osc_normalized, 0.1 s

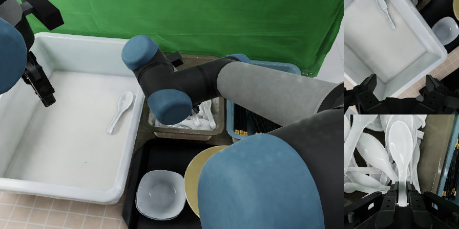R 510 16 97, 20 -41 -89, 26 -86 45, 13. L 334 303 351, 0 -2 -100, -64 -77 1, 85. Camera 4 -2 792, 57 8 -82, 14 -99 0

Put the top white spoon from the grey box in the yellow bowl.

[0.001, 0.001, 0.033, 0.000, 0.000, 0.000, 1.00, 0.000, 0.000, 0.000, 0.000, 0.000, 0.000, -1.00]
